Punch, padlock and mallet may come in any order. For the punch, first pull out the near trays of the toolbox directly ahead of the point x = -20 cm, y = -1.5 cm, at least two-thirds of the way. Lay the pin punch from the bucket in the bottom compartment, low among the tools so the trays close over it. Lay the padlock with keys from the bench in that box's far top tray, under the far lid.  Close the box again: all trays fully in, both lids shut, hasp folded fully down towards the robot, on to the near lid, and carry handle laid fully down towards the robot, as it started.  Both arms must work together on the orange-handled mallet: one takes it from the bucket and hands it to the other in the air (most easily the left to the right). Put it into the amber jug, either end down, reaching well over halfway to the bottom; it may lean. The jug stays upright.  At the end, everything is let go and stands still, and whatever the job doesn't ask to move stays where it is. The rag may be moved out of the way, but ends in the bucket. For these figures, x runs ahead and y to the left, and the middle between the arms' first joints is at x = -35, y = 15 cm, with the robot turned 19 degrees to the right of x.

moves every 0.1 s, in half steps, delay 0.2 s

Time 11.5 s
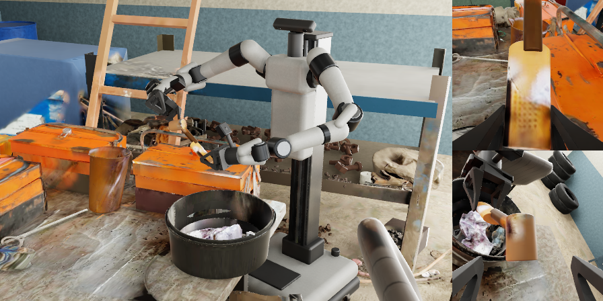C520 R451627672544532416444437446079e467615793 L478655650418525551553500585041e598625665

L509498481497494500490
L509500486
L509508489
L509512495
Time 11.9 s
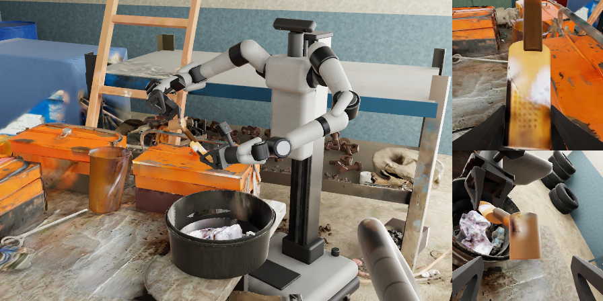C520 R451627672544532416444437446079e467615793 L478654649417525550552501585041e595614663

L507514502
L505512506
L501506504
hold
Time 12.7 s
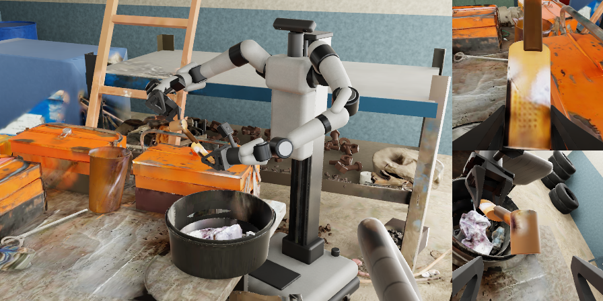C520 R451627672544532416444437446079e467615793 L479654648417526549551501586041e595611663

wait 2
R506504486500500500496 L500500500503500506490
R514508474 L500500500507500510490
R523514460501500499490 L500500500509500513490
R526516454501500499493 L500500506509502513490
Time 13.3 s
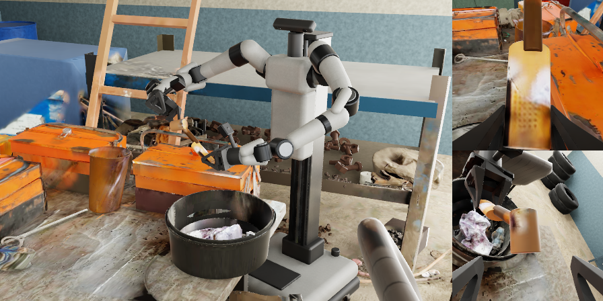C520 R451627671544531416444436447077e467615792 L479654647416523549550502586041e595612663

R524516459500500500488 L500502508507504507490
R520514463500500500493 L497498508
R515512470501500499489 L497492506
R514510474501500499494 L498494504
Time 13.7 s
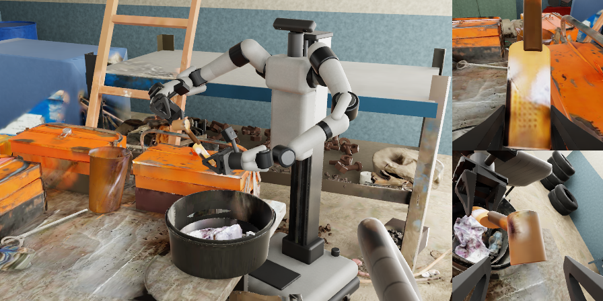C520 R455629664544531416444436447063e468618788 L480656647414516549549501587041e595615663

R512506484 L497494506
R507504490 L498496504
R503504494501500501473 L498498504
R503504494501500501473
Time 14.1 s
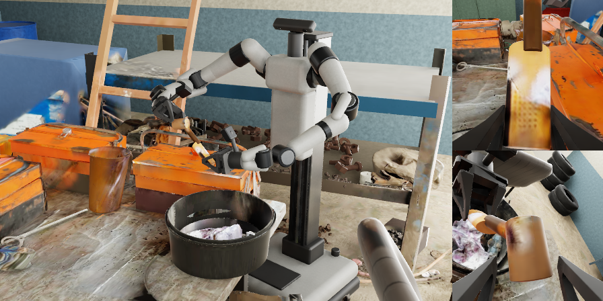C520 R457630661545531416444437447054e468620785 L479655647414515549550501587041e595615663

R504506496500500500460
R504506496500500500463
R504506496500500500463
R504504496500500500463
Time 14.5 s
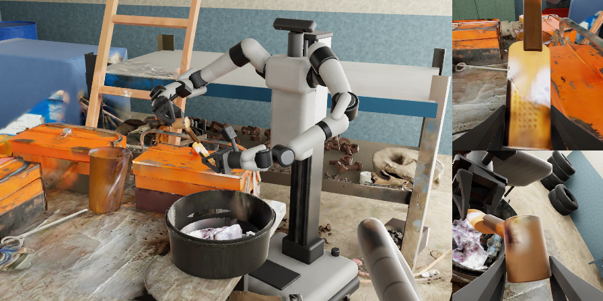C520 R456630661544531416444436447038e468619785 L479655647415515550550501586041e594615663

R503504497
R503502497 L499498501
L500498503499500501524
L500498503499500501524
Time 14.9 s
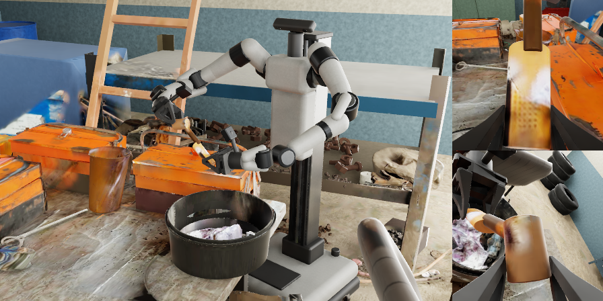C520 R456630660544531416444436447038e468620784 L479655647415516549550501586041e595616663

R481492509507504505490 L519494491499500501522
R451472521509510510490 L544504468500498497505
R409448540516520521490 L577506451
R383432550523528528490 L597502443
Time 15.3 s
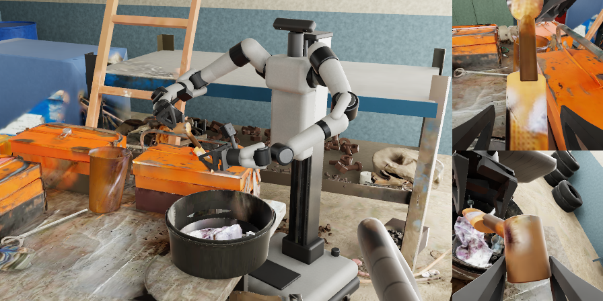C520 R457633660544534417444438445038e468620784 L478652649415513551552502586062e594615663

R371428564528532534490 L615508460500496492500
R377430570527530535490 L624520481505498487500
R380446583528530534490 L628530518511498482492
R381458593530532532490 L631546542515498478492
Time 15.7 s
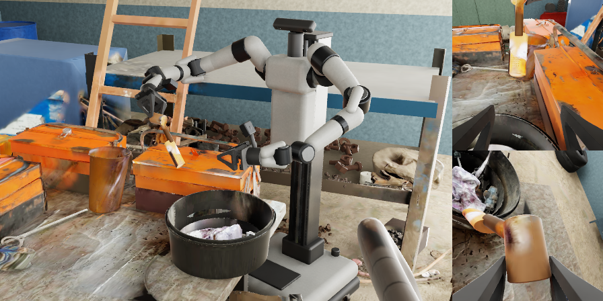C520 R437627668522553418443439445038e466607789 L493648640415513550551502586063e604610663

R381466601533532533490 L628550559517498477488
R385472603533532533490 L622546553517496477494
R389470601530532532490 L609554566518496475491
R392470599530532532490 L597564576518496475494
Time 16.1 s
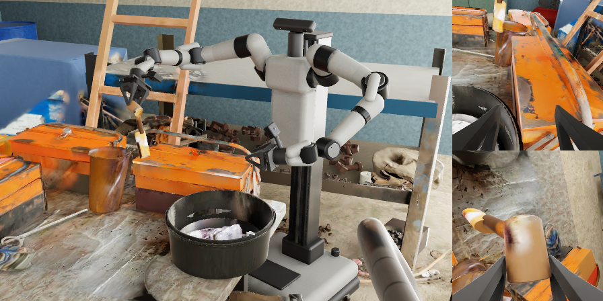C520 R413621686490573432446439442038e467595795 L518653650417517553552486584050e621599669

R411470584526526525490 L575578588518496475491
R431472566519520521490 L558586590517496474495
R464476535508510512490 L544586590518498475493
R486480518501506504490 L539584589517498477500
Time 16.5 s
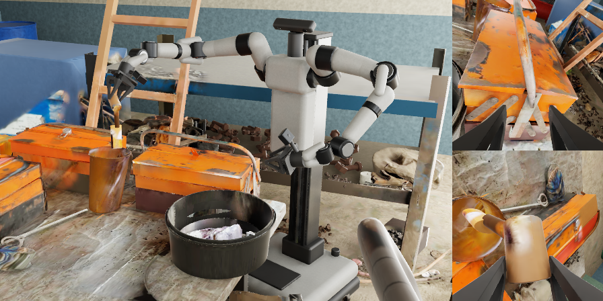C520 R394620703465580452446440441038e469590798 L533663667420522556548469582039e629593674

R494482511 L520572572512498481500
R494482511 L499556561508498485500
R494480511 L481538544503498492500
R493480510 L474528537
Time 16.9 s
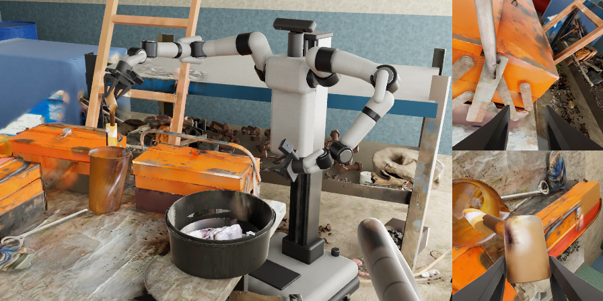C520 R392620705461580455446441441038e469589798 L536676683422525558543455578033e629596674

R495484507 L491524522
R499490501 L507522513500500494500
R497494503 L515520505500500494500
R497496503 L515520502499498493500
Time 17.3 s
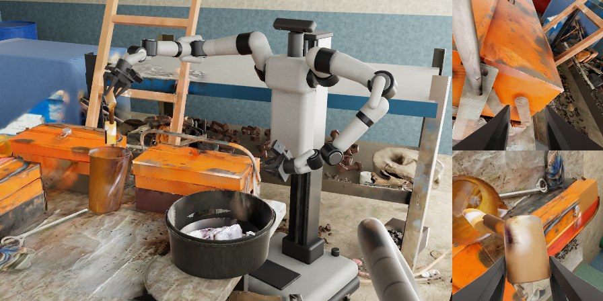C520 R391618706460580455446440441038e469589798 L530678688422524558544455578033e627600673

L515518502500498494500
L517518501499498493500
L513514502
L509510498
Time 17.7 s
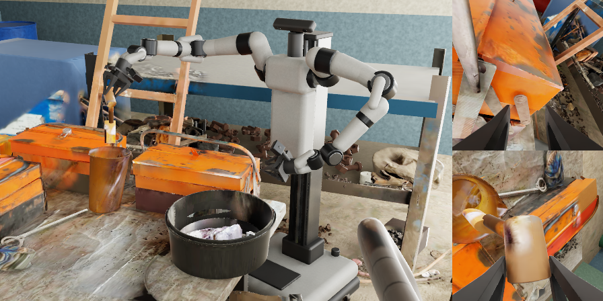C520 R391617706460580455446440442038e469588798 L531679688422525558543455578033e627600673

L503504497
L503504497
L501502499
L501502499
hold
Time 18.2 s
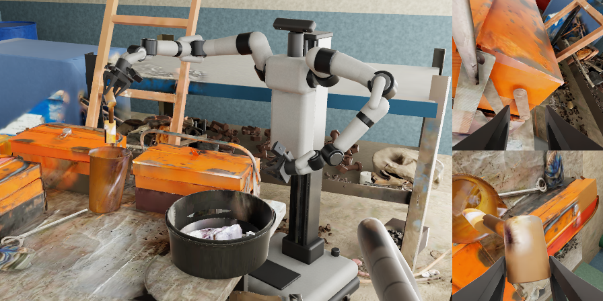C520 R391617706460580455446440442038e469589798 L532680688422526557542454578033e627600673

hold
R497526500 L491514505
R494554500 L484530509
R487600501 L475524517
R489638502 L471510521
R489654500506498497490 L474500516
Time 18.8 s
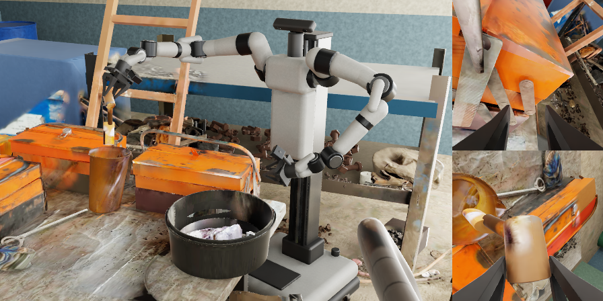C520 R390619706459579454446438443038e469589798 L532683688422528557541454579033e627602672

R492654497 L477498513
R492638488 L483498508
R489622483 L484496506
R485612478 L486496505
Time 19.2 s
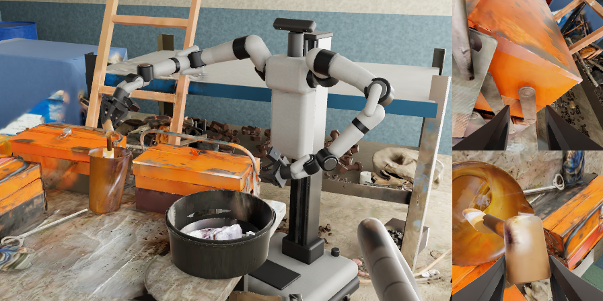C520 R386648708460580456445441441038e467600796 L528686692423528557541453578033e625606671

R487608474 L487494504
R494588476 L490494504501502501494
R502572476 L490496504501502501494
R505552482 L488494505
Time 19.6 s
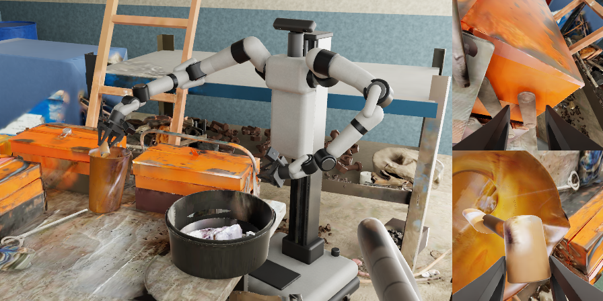C520 R381668707459581457445441441038e467611788 L527686692423528557541453578032e624606671

R505536482 L487492507
R506524489 L487494504
R508512488 L486494502
R506506492 L486494502
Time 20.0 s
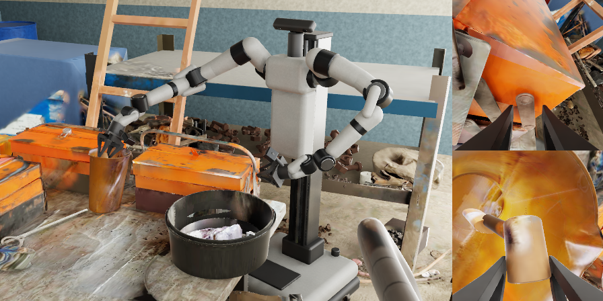C520 R381676705460581457445441441038e467616784 L527686693423528558541452578027e624607671

R505506493 L486492502
R505506493 L487492501
R505506493 L490494501
R504504496 L492494500
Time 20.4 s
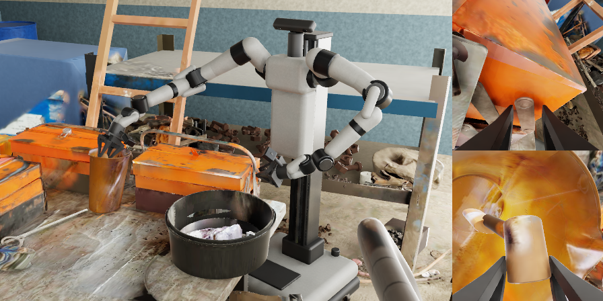C520 R381677705460580456445441441038e467616783 L526686694423527558541452577027e623607671

L492492500
L492492500
L492494500
L493494498
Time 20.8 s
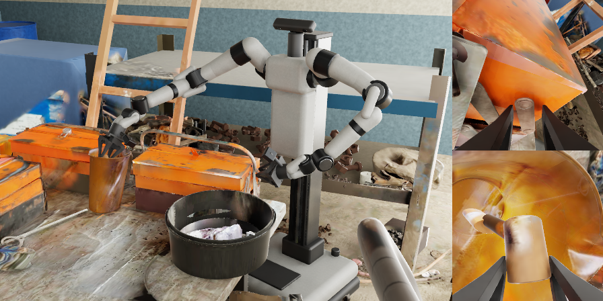C520 R382678704460580456445441441038e467617783 L526686694423527558541452577027e623608671

L496496498
L496496498
L496498498
L497498500
L497498500
L496498498
L496496498
L497498500
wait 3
L496498501
L493498501
R500500500500500500514 L491498502
R500500500500500500505 L490498504
R500498500500500500507 L488498505
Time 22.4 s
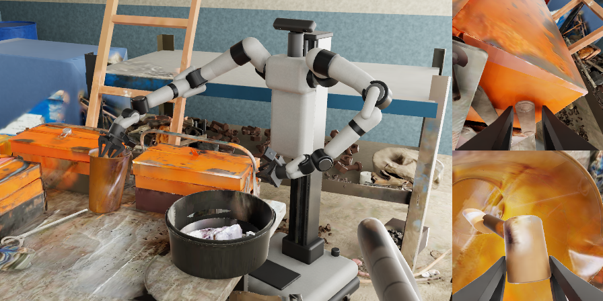C520 R382678704460580456446441441038e467617783 L525686694423527558542452577027e623608671

L487498504
R503500503 L490498504500500503494
R501498501 L491498502500500503494
R509482510 L493496504500500503491
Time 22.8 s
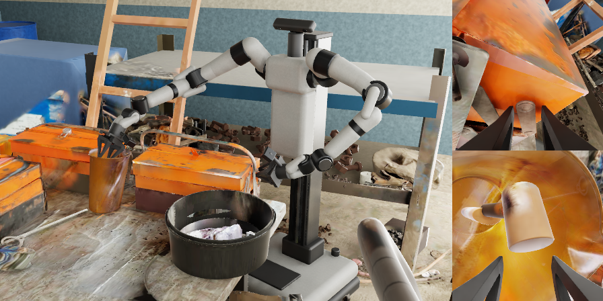C520 R382678704460580455446440441043e467617784 L525686694423527558542452577025e623608671

R518470519 L494496505501500501494
R512478519 L494496505501500501494
R501500518 L494496505501500501494
R503510506 L493494507501500501504
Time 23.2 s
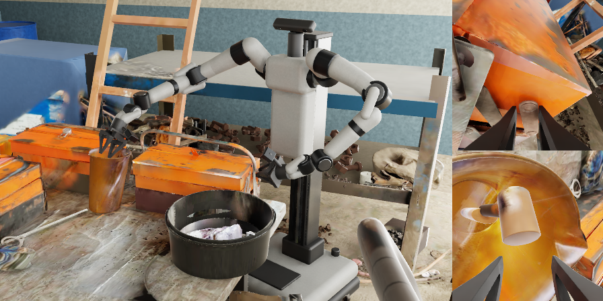C520 R383672705459579454447439441043e467614787 L525687693423528558541453578021e623608671

R506510500 L494494505
R504510502 L493494507
R504510502 L493494507
R503508503 L493496504
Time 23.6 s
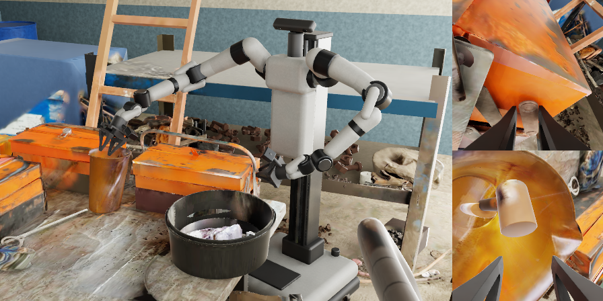C520 R383671705459579454448439441043e467613789 L525687694423528558541452578019e623608671

R501506501 L494496505
R501504501 L493496504
L493496504
L494496505
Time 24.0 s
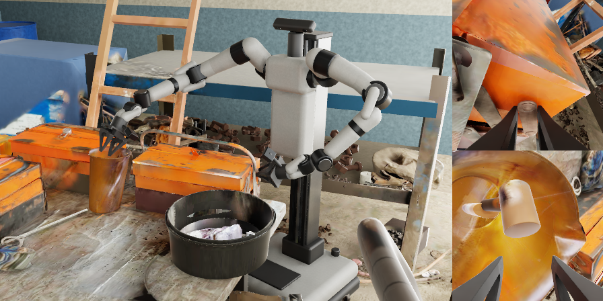C520 R383672706459579455447439441043e467613789 L525687694423528558542452577018e623608671

L494496505
L493496504
L493496504
R511478512500500500505 L494496505500500503490
R520456522500500500505 L493496507
R517426533501500504507 L494496508
R508414541501502504505 L498492510500498500485
R508416541499508499507 L501490513500498500485
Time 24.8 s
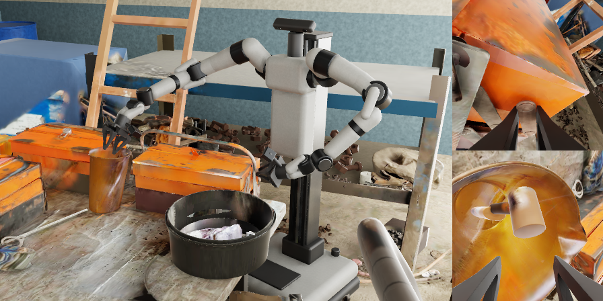C520 R387670707461580454446440441047e467611793 L525686694424527558542452577016e623608671

R511426542496516496505 L501488516501500501484
R515460543496524490506 L502486517
R519484542495528486500 L502484520
R522496548492536480505 L501482518
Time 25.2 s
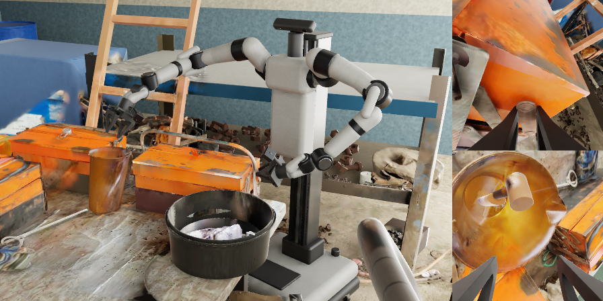C520 R390656716460581457439442447055e469599803 L525686694423529557540452578016e623607671

R526498552490540477500 L501482518501504504490
R524498556488544478505 L500480521498504507490
R522500556488544478500 L503478524497504508490
R523502555490544477506 L504476529494506511490
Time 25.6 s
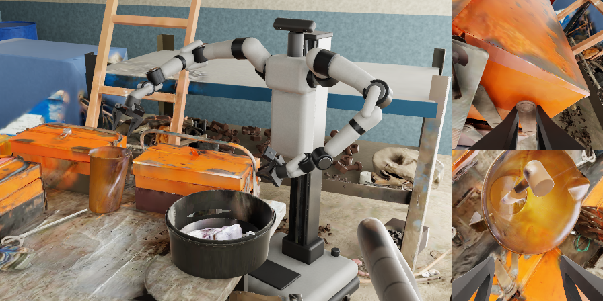C520 R397657725465585462418452469059e471594808 L525686694422530555538453579017e624607671

R523502555490544477500 L506474536492508512490
R525502553490544477506 L509472543488508514490
R525500553490542477500 L511470547485510514490
R518496546492536483500 L513470553482510516490
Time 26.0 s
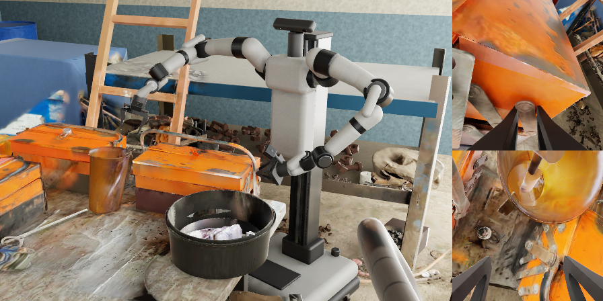C520 R403660736470589466405469501065e474589812 L525686695421532552538459583017e624606671

R511494536495528488500 L515472557481510518490
R502492517496516496500 L517474563478510517490
R495490507 L520476563478510517490
R493490501 L520480566477508516490
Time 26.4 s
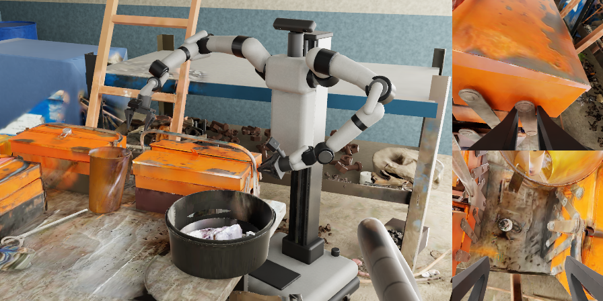C520 R407661743475591467404482523068e476585814 L527684698419534547540474588017e626604672

R493490504 L521484567477504516490
R493490504 L521488567482500513505
R491490502 L520490563488496511500
R494492500 L519494562493494510514
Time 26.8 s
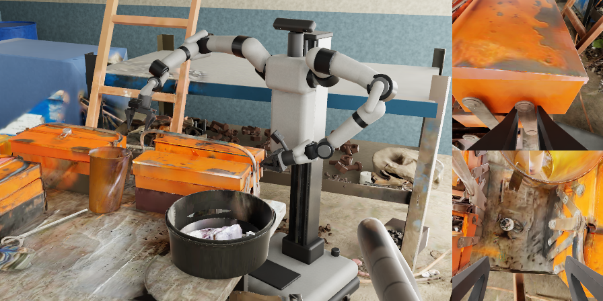C520 R408661744475591467405483525068e476585815 L530682705415537538541500591017e627602674

R496496498 L520498560491494508500
L517504555494496505500
L515508552500498503494
L510508537500500503495
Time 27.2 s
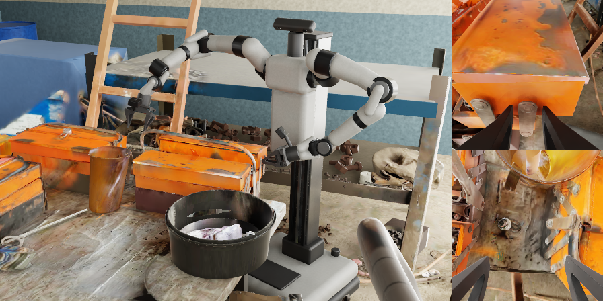C520 R407660744474591468405482525068e476585815 L533682713411534530535512593028e628605675

L505504523496498504500
L496494501494494508500e512518508
L500500500500500500500
L500500500500500500500
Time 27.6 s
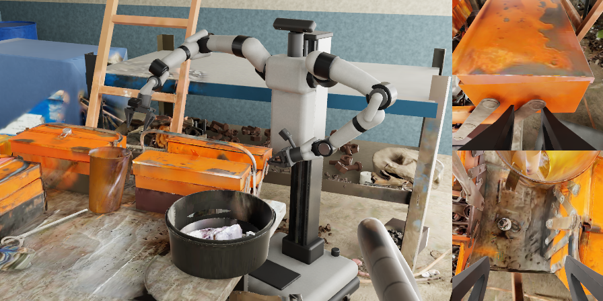C520 R407660744474591468405482525068e476585815 L539688724414538534540509591025e628609675

L499498499
L497496497
L497496497
L497496497
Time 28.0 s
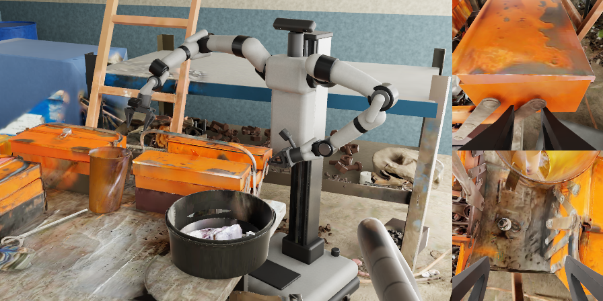C520 R407660744474591468405482525068e476585815 L539688724414538534540509591025e630610676

L497496497
L499496499
L499496499
L503496494
L507496493
L515492489497494508504
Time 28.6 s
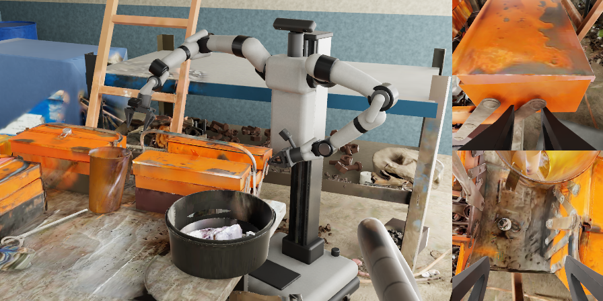C520 R407660744474591468405482525068e476585815 L539688724414538534540510591025e630610676

L522488485492490515500
L533486486494494508500
L543488485e529460514
L555478466499500490500e535426520
L564470457499502487500
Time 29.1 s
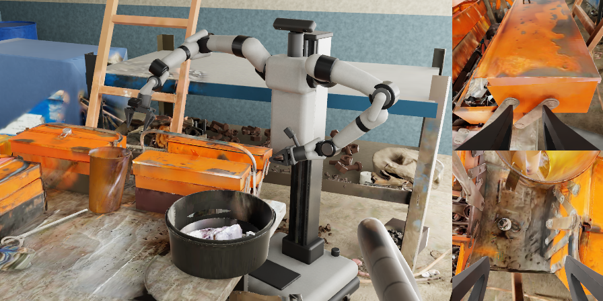C520 R407660744474591468405482525068e476585815 L541683720409531527533518593028e631607677

L539482427494496470500
L500492402489492461500
L468492385485490454500
L460494371481488450500
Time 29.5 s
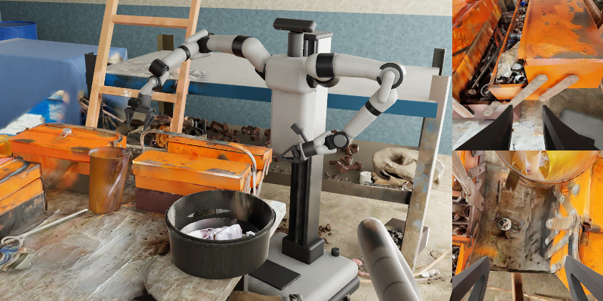C520 R407660744474591468405482525068e476585815 L548678710411539524532517593028e636593681

L458492368481488447500
L457492371482488448500
L453492378484488450500
L449492382485488451500e423520443
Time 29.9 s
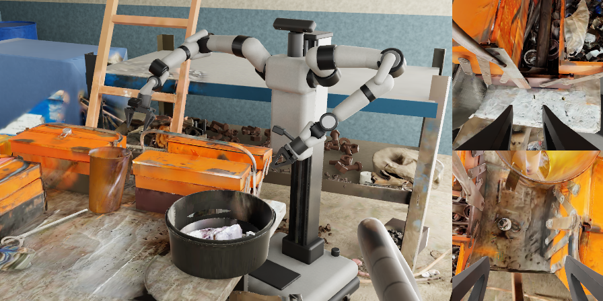C520 R407660744474591468405482525068e476585815 L537675679430571505528521594028e634583681

L449496376487488450500e399522438
L443488376484490450500
L436492380486490453500
L446508384488488451500
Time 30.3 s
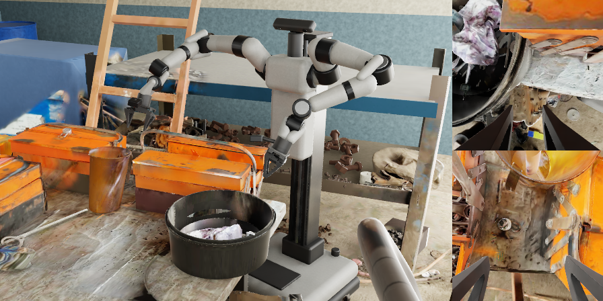C520 R407660744474591468405482525068e476585815 L528673651459590487526525593028e620587671

L449542403490490460500
L451568423494492470500
L463598450500496479500
L480622467504496483500
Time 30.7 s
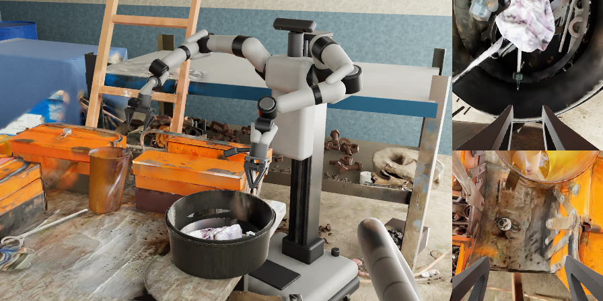C520 R407660744474591468405482525068e476585815 L517673627484595473526530592028e597593664

L489614488506498489500
L495592494507498490500
L499550501506500495500
L501520501
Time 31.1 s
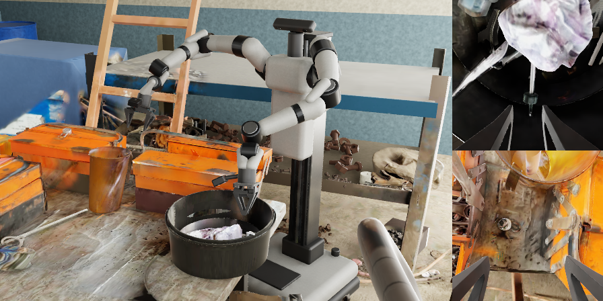C520 R407660744474591468405482525068e476585815 L510693616495595470526530592028e579605665

L508510506
L511512503
L514512503
L513512505
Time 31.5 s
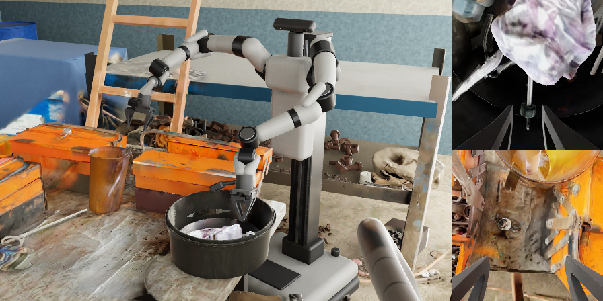C520 R407660744474591468405482525068e476585815 L509696616496595470526530592028e576608666

L511510503
L507506502
L506504500
L504502499
L504502499
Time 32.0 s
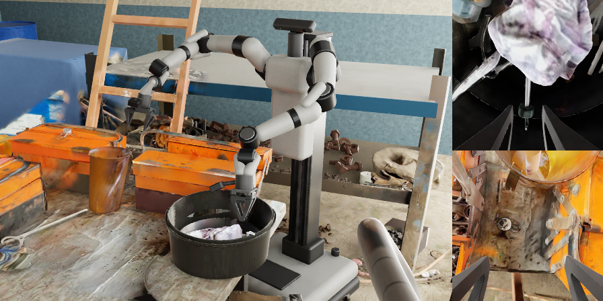C520 R407660744474591468405482525068e476585815 L509696617496596472527528592028e576608666

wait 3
R522498515493500498496 L502518493497498500500
R544496530485498495500 L502538487494494503500
R574492563478500491486 L503556489494492503500
R588488582472500490488 L495558494493494504500
R601484589469500490482 L489544494494498503500
